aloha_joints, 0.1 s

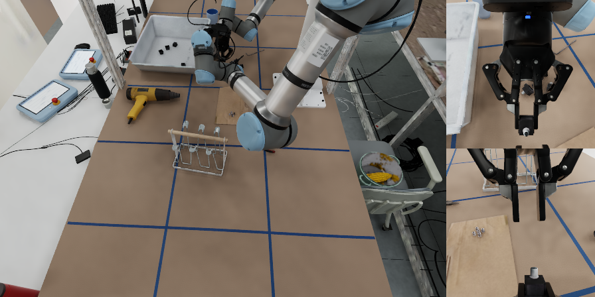R joints 32 -63 86 -20 111 12, 441 -39 135, 16 74 -65, 97 -23 -2, 25. L joints -41 -129 -86 -139 -137 14, 452 25 197, -13 -63 -77, -98 20 0, 23. Camera 377 1111 1000, 2 -57 -82, -100 -3 0
[-0.714, -2.244, -1.497, -2.424, -2.389, 0.243, 0.26, 0.551, -1.095, 1.499, -0.353, 1.944, 0.201, 0.28]

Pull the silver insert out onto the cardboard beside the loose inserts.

[-0.709, -2.255, -1.489, -2.421, -2.384, 0.248, 0.26, 0.552, -1.100, 1.488, -0.322, 1.947, 0.170, 0.00]
